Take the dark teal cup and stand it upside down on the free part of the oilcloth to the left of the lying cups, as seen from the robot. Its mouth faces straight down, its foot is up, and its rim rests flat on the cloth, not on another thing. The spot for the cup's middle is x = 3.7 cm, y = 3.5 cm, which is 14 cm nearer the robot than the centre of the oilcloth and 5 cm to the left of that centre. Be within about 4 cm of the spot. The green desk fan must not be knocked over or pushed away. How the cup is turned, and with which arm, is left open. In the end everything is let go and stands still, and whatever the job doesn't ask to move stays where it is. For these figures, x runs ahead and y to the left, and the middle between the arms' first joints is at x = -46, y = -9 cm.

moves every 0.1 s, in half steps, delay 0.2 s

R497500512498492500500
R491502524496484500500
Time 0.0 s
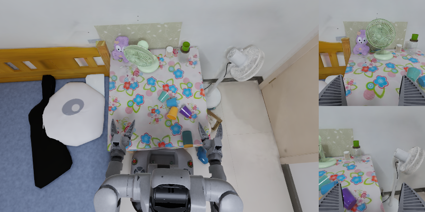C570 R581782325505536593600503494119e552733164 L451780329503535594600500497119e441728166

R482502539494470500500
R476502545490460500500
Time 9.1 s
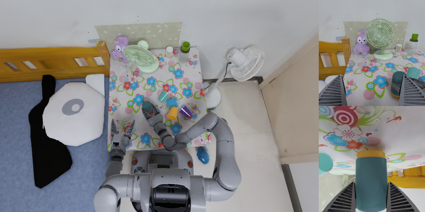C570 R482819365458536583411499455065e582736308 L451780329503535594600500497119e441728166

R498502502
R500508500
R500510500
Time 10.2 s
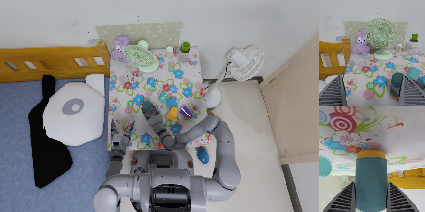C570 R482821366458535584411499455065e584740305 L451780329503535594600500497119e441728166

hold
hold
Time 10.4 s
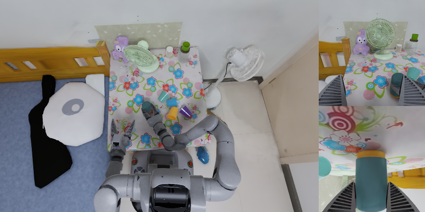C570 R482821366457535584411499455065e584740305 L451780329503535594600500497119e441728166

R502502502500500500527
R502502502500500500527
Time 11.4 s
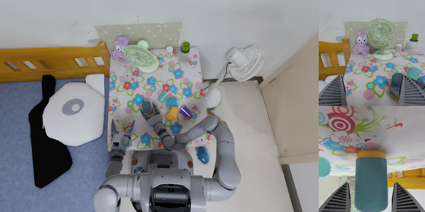C570 R482822366457535583411499455090e584740305 L451780329503535594600500497119e441728166

R518454461502500502508e534488496
R518442457500500502509e548486492
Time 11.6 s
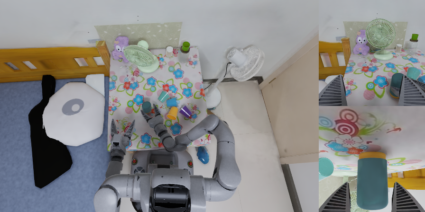C570 R484820363458535584411499455092e585739305 L451780329503535594600500497119e441728166

R524438459500500500506
R519448469500500500505
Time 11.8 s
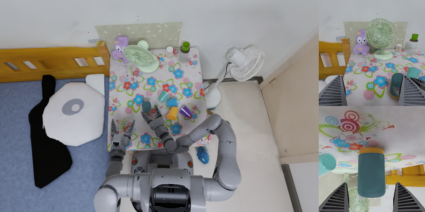C570 R485816359458535584411499455097e588738305 L451780329503535594600500497119e441728166

R521472479e558520459
R511488487e531516475
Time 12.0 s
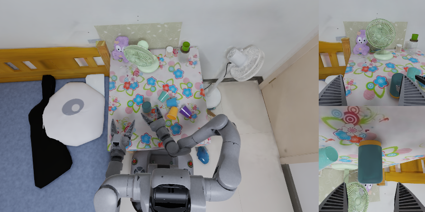C570 R486809355457534584411498455101e594738303 L451780329503535594600500497119e441728166

R506498494
R498496498
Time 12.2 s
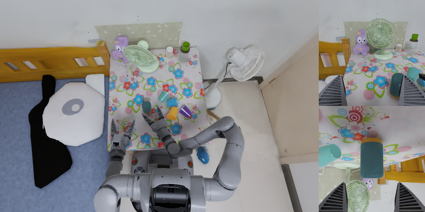C570 R488806354458534584411499455102e599739300 L451780329503535594600500497119e441728166

R494494498
R494494498
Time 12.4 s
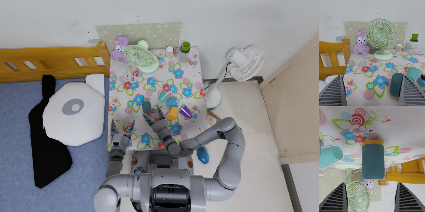C570 R489807353458535584410499456103e600740298 L451780329503535594600500497119e441728166

R494494498
R496496498
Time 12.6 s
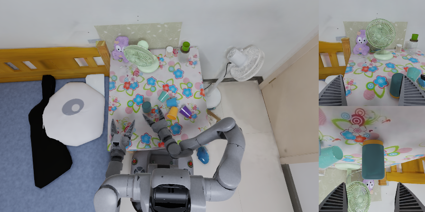C570 R489807353458535584410499456103e600740298 L451780329503535594600500497119e441728166

hold
hold
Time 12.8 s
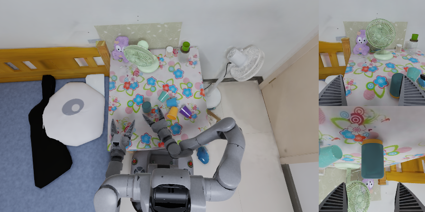C570 R489807353458535584410499455103e600740298 L451780329503535594600500497119e441728166

hold
hold
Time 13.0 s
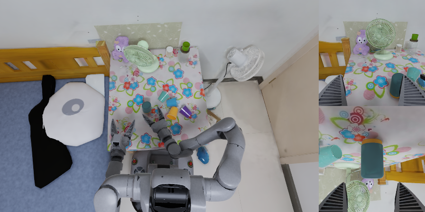C570 R489806353458535584411499455103e600740298 L451780329503535594600500497119e441728166

hold
hold
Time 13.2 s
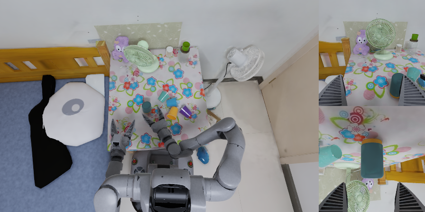C570 R489806353458535584411499455103e600740298 L451780329503535594600500497119e441728166

hold
hold
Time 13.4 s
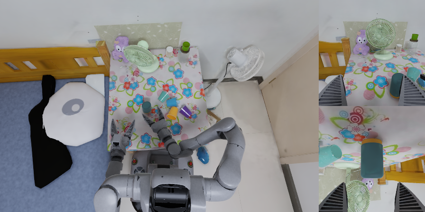C570 R489806353458535584411499455103e600740298 L451780329503535594600500497119e441728166

hold
hold
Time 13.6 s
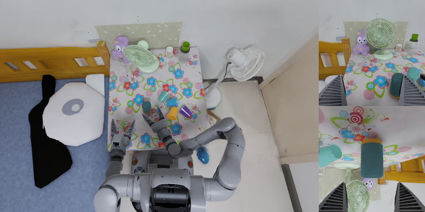C570 R489806353458535584411499455103e600740298 L451780329503535594600500497119e441728166

hold
hold
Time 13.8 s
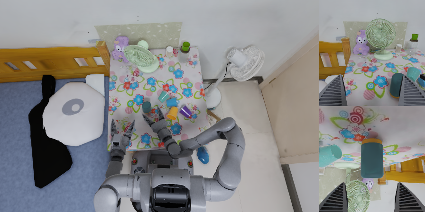C570 R489806353458535584411499455103e600740298 L451780329503535594600500497119e441728166

hold
hold
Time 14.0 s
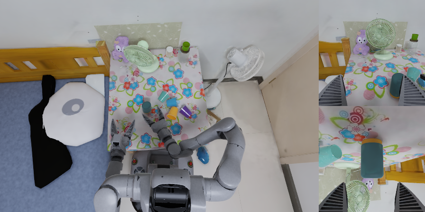C570 R489806353458535584411499455103e600740298 L451780329503535594600500497119e441728166

done
